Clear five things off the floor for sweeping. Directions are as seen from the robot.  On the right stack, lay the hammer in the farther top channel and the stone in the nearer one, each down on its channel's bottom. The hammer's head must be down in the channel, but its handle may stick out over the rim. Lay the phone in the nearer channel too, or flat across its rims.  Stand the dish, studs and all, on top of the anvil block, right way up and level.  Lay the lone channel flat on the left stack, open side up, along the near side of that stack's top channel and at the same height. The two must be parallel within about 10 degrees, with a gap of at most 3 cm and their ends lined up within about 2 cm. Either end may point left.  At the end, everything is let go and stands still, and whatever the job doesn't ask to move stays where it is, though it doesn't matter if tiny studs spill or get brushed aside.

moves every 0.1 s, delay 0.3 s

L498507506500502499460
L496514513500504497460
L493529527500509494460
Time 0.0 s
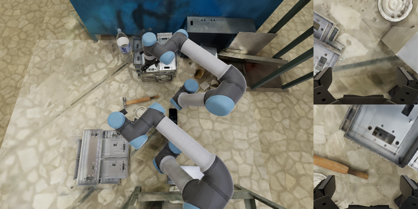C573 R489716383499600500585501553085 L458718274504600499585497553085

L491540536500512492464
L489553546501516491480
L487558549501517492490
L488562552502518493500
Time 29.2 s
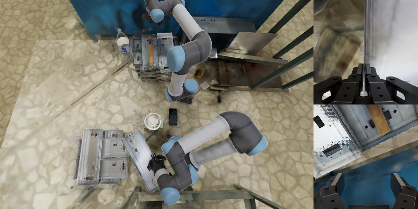C573 R497709484511597524409500542062 L488729233478582553408501460003

L418511495496517500497
L418512495497514500497
L429515496498510500497
L439514496499508500497
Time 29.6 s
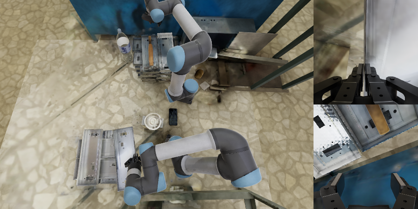C573 R497709484511597524409500542062 L458731232493586551401500487003

L464516498500504501497
L479518499
L494513500
L497506500
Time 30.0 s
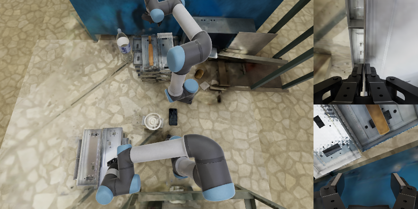C573 R497709484511597524409500542062 L436736230499587550400500497003

hold
hold
L500509500
L501518500500501499497
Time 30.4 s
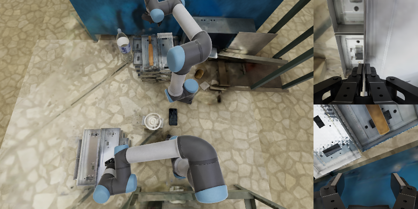C573 R497709484511597524409500542062 L435739230498587550400499497003

L501527500
L501528500
L501523500
L501517500
L500509500500500500523
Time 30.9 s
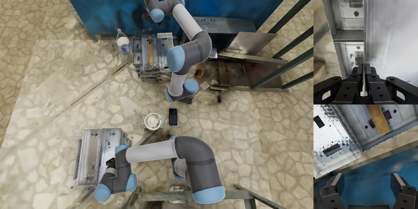C573 R497709484511597524409500542062 L435745230499587550400500498003

L500505500500500500523
L500501500500500500523
L501502500500500500510
hold
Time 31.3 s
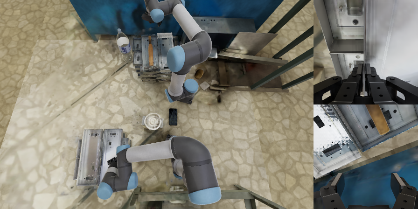C573 R497709484511597524409500542062 L435750230499587550400500498010

hold
hold
hold
L500492500
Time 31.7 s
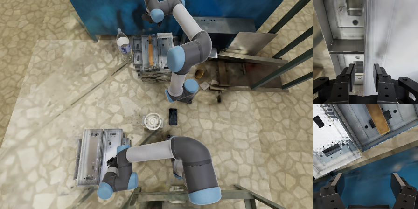C573 R497709484511597524409500542062 L435751230499587550400500498026

L500485500
R501501490500501498523 L499470500
R502502480501503496523 L499461500
R504503459502505491521 L499450500
R506503446503507488510 L499448500
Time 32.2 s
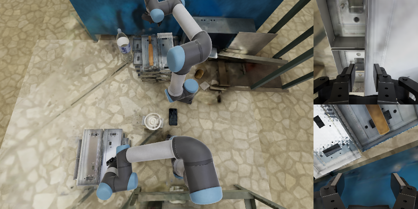C573 R497709483512596523409501542064 L436747230499587550400500498026

R508504429504507485500 L499456500
R509505422506507485500 L499467500
R510506417508505486500 L499483500
R510505418509503487500 L499490500
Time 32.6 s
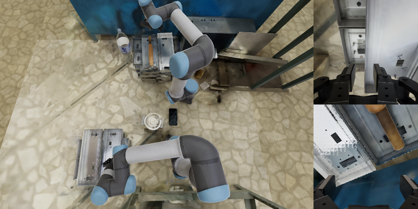C573 R499710469524594524413510549085 L436732230499587550400500498026

R511506419509501490500 L499496500
R511506419509500491500 L499497500
R513508419509498494500 L499497500
R513508419509496495500 L499497500
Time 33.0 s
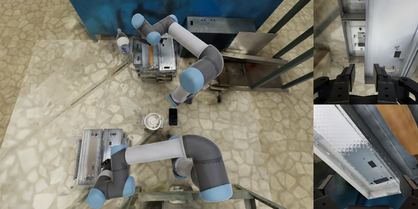C573 R503713437543585532419520556085 L436727230499587550400500498026

R515510419509494499500 L499498500
R515511420508494501500
R517514421506492503500
R518516422504491504500
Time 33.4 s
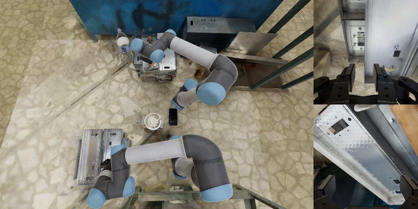C573 R507716409547578542419519555085 L435726230499587550400500498026

R521522424500488504500
R522527426498486504500
R524533429495484503500
R525535430493483503500
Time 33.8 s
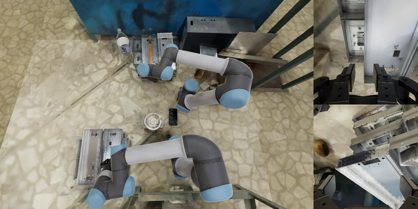C573 R514722381538577551413512547085 L435726230499587550400500498026

R526538432490482503500
R526539432489482504500
R527540433488483505500
R528540433487484506500
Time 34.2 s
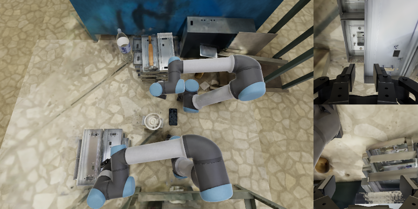C573 R522735355525583551404512527085 L435726230499587550400500498026

R527542434485486507500
R527543435484488508500
R523548437484494508500
R519552439484498507500
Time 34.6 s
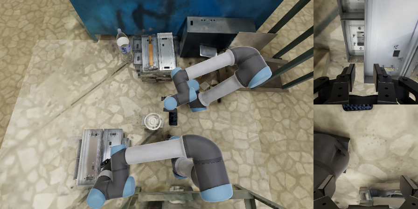C573 R531749331509591540400508506085 L435726230499587550400500498026

R509555452487502503500
R502554465490503500500
R499544486495502499500
R501534498
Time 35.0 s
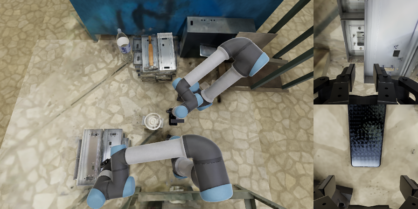C573 R538767310499598521400499501085 L435726230499587550400500498026

R502517504
R502508502
hold
hold
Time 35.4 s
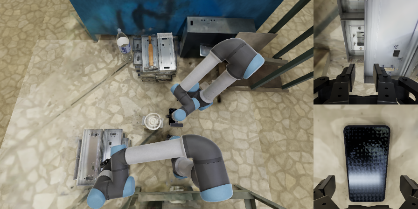C573 R537780306500599517400500503085 L435726230499587550400500498026

R501508503
R501516505
R501525507
R501527506
R501524505
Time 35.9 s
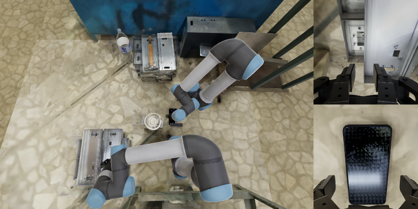C573 R537782307500599517400500503085 L435726230499587550400500498026

R501518504
R500509503
R500504502
hold
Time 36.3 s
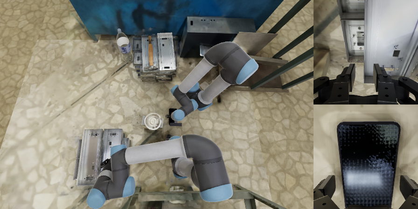C573 R538790309500599517400500502085 L435726230499587550400500498026

hold
hold
R500498500501499500460
R499497500501499500460
R499497500500500500460
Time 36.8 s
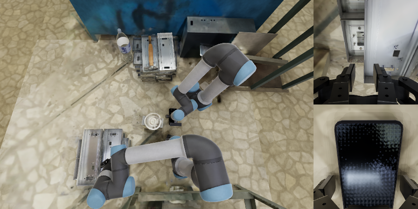C573 R538792309500599517400500502085 L435726230499587550400500498026

R500499500500500500460
R500499500500500500460
R500499499500500500460
hold
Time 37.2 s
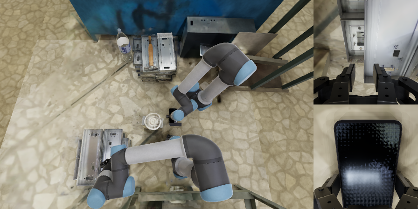C573 R537791309501598517400500502071 L435726230499587550400500498026

hold
hold
hold
R500493500
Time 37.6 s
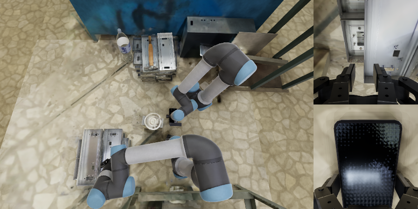C573 R537791309501598518400500502071 L435726230499587550400500498026

R500486500
R500472503500496500490
R500464506500493500490
R496456516500484500490
R493455523500478500490
R485448535501485500490
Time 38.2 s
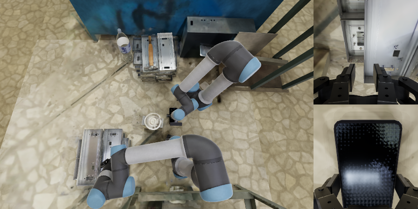C573 R538783310500598518400501498071 L435726230499587550400500498026

R479443540501498500490
R474441548500521500490
R475444550500535500490
R478449551500547501490
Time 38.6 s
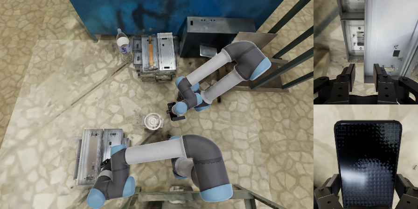C573 R534765321498598518402501482071 L435726230499587550400500498026

R480453549500548501490
R483457550500549501490
R485458550500548501490
R489460552501548500490
